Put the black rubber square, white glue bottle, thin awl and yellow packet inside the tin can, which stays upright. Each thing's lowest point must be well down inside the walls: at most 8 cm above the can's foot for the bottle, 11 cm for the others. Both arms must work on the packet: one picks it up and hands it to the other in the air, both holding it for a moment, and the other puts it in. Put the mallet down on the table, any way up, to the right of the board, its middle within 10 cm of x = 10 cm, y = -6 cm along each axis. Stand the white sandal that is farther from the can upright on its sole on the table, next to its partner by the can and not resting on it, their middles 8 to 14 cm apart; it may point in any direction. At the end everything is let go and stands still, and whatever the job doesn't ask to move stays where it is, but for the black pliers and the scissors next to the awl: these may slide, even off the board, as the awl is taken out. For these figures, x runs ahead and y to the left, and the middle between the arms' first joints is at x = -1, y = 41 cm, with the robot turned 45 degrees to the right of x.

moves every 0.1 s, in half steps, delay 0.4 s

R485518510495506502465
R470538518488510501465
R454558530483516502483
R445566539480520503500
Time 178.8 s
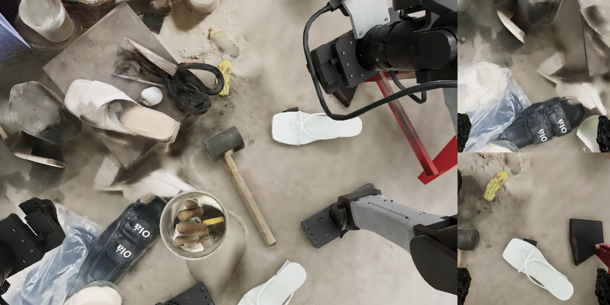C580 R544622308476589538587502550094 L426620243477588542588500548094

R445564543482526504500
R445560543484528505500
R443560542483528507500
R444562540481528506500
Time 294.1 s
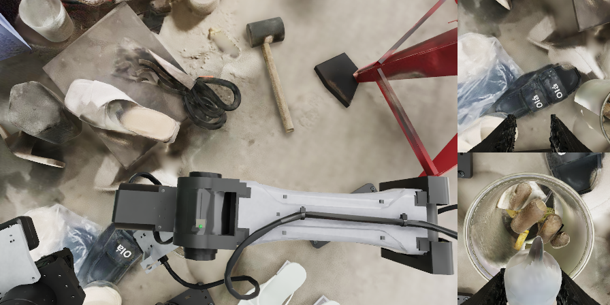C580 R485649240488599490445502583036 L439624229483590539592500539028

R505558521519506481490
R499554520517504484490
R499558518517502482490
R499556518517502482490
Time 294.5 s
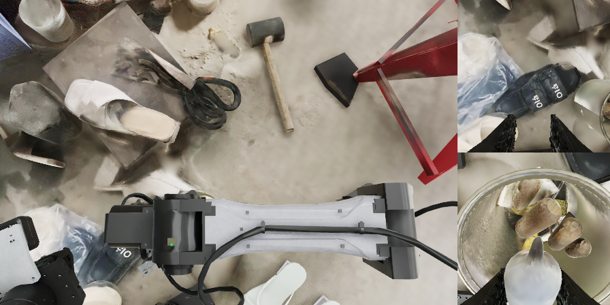C580 R486658238500600495449504586036 L439624229483590539592500539028

R499552520516502483490
R501548519515502485490
R503548520516502483490
R503550520516502483490
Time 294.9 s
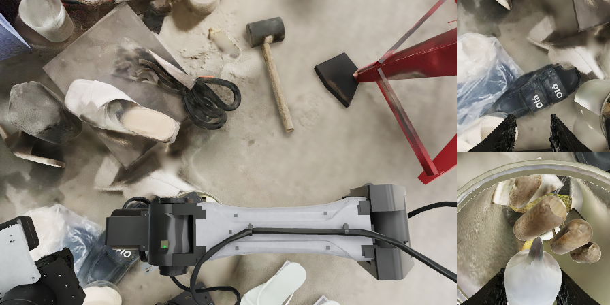C580 R486663238504600497449504586036 L439624229483590539592500539028

R502546517515502485490
R504540518514502487490
R502534517516502488490
R504530518515502490490
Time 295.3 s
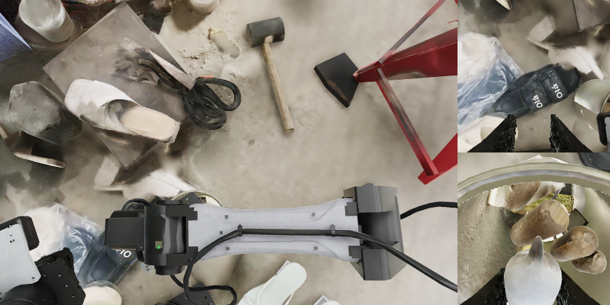C580 R486666239507600499450505586036 L439624229483590539592500539028

R504530518513500489490
R503530520513500489490
R502526517510500490490
R502516513508502493490
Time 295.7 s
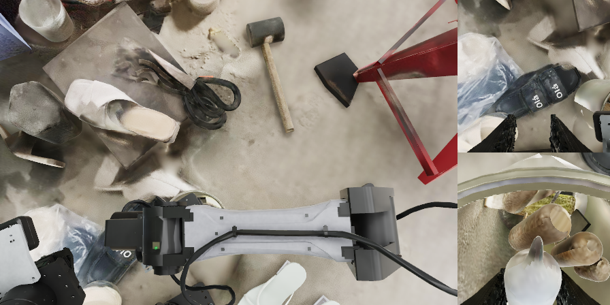C580 R486667238508600499450505586036 L439624229483590539592500539028

R502504508
R503500504
hold
hold
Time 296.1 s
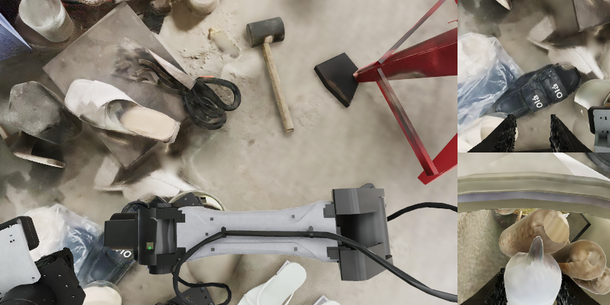C580 R486671240512599504450503587036 L439624229483590539592500539028

hold
R501498498498500499514
R501498498498500499509
R498470499496500507508
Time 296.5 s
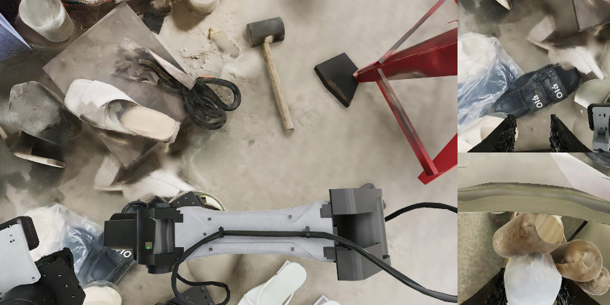C580 R486671241513599506451501587036 L439624229483590539592500539028

R496442498491500516500
R496400503485500528500
R497358505480502541500
R512338516475506550500
R531346523474510552500
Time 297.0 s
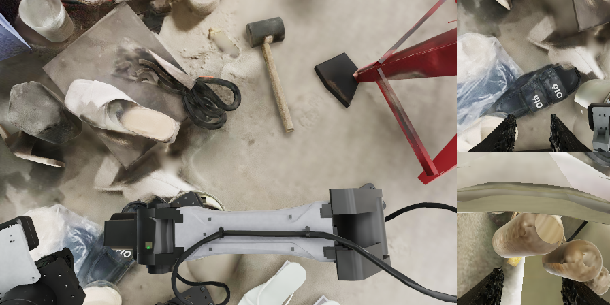C580 R486671241513599506451501587045 L439624229483590539592500539028

R553370533474512548500
R562390536475514543500
R567406536475516541500
R565408535475514543500
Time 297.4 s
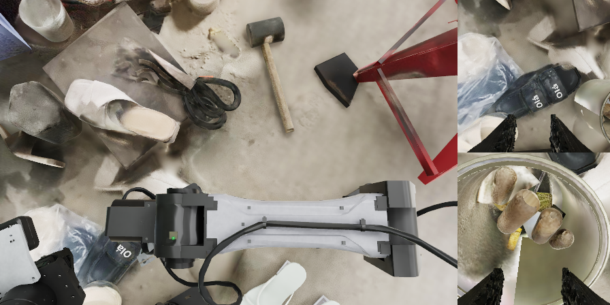C580 R486655244494600499454498589045 L439624229483590539592500539028

R544434515480506532500
R523458494486496522500
R504482480490490510500
R501490480492490507500
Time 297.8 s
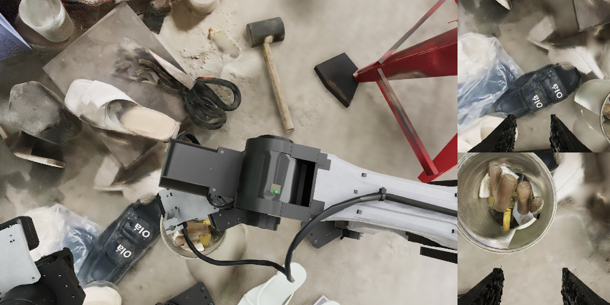C580 R495638253471595493468497595045 L439624229483590539592500539028

R501488485493492508500
R500488487495492509500
R501488489496494507500
R502488492499496506500
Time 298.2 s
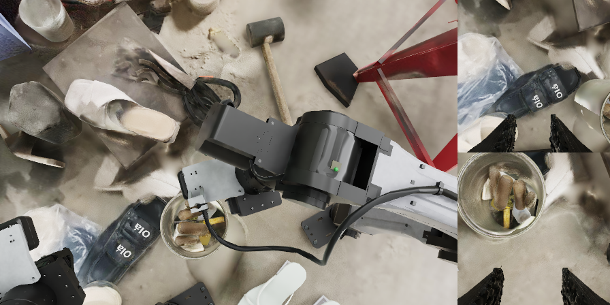C580 R499633256463592490472500596045 L439624229483590539592500539028

R502488496
R501492498
R500496500
hold
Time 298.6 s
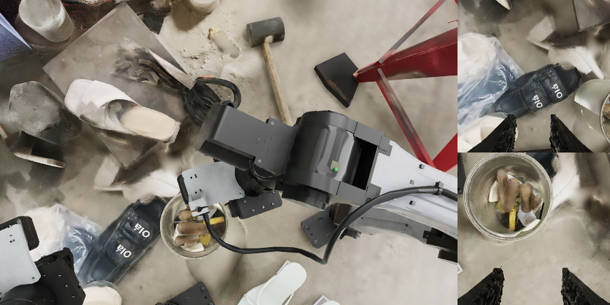C580 R499633254462591486469502595045 L439624229483590539592500539028

hold
hold
hold
hold
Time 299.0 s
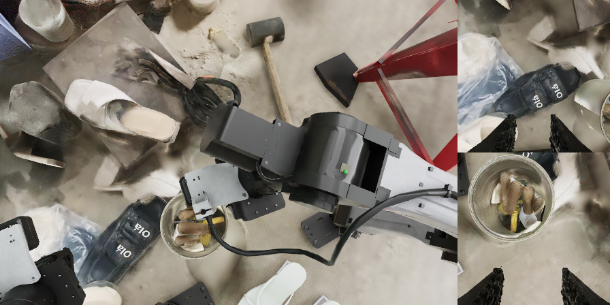C580 R499632253460591486469501595045 L439624229483590539592500539028

hold
hold
hold
hold
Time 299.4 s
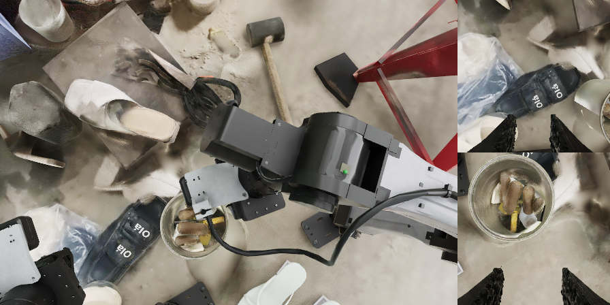C580 R499632253460591486469501595045 L439624229483590539592500539028

hold
hold
hold
hold
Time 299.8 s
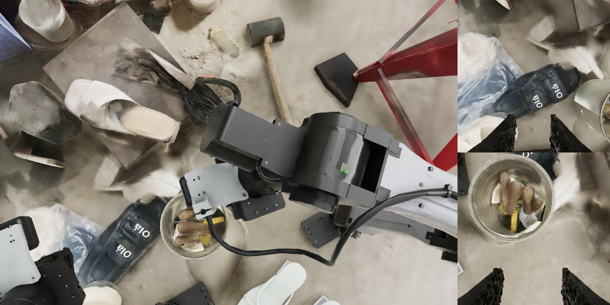C580 R499632253460591486469501595045 L439624229483590539592500539028

hold
hold
hold
hold
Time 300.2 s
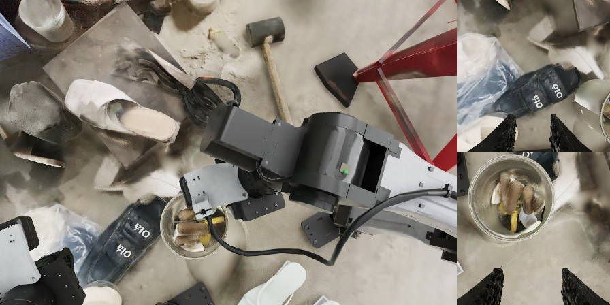C580 R499632253460591486469501595045 L439624229483590539592500539028

done
